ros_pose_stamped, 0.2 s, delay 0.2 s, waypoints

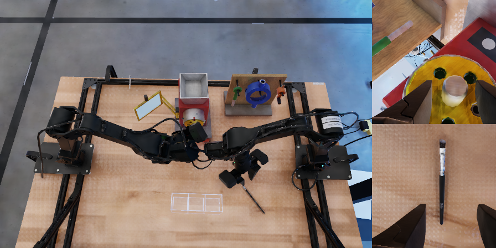R -81 -197 64, -41 -29 -87, 57 -82 0, 32. L 79 3 154, 71 -48 -51, -3 71 -71, 29. Camera -308 19 1022, 43 1 -91, 2 -100 0
right_pose: {position: {x: -0.0814, y: -0.1974, z: 0.0642}, orientation: {x: 0.922, y: 0.289, z: -0.244, w: 0.078}}
right_gripper: {position: 0.0324}
left_pose: {position: {x: 0.0794, y: 0.0028, z: 0.1542}, orientation: {x: -0.160, y: 0.855, z: -0.348, w: 0.349}}
left_gripper: {position: 0.0290}

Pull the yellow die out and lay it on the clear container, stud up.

right_pose: {position: {x: -0.0811, y: -0.1971, z: 0.0645}, orientation: {x: 0.925, y: 0.283, z: -0.240, w: 0.077}}
right_gripper: {position: 0.0337}
left_pose: {position: {x: 0.0830, y: -0.0005, z: 0.1509}, orientation: {x: -0.153, y: 0.856, z: -0.350, w: 0.348}}
left_gripper: {position: 0.0300}
